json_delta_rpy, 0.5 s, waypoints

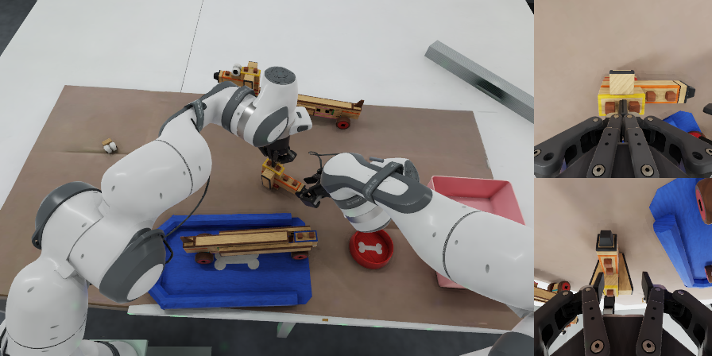R 487 -94 114, 30 57 -76, -89 46 0, 52. L 564 -6 118, -1 0 -100, -46 -89 1, 0. Camera 0 -1 975, 51 1 -86, 6 -100 2

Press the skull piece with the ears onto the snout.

{"right": {"position": {"x": -0.8, "y": -0.2, "z": 0.0}, "rotation": {"roll": -0.3, "pitch": -0.6, "yaw": 0.1}, "grip": 0.60}, "left": {"position": {"x": -9.5, "y": 2.5, "z": -19.5}, "rotation": {"roll": 1.5, "pitch": 1.5, "yaw": 0.0}, "grip": 0.01}}
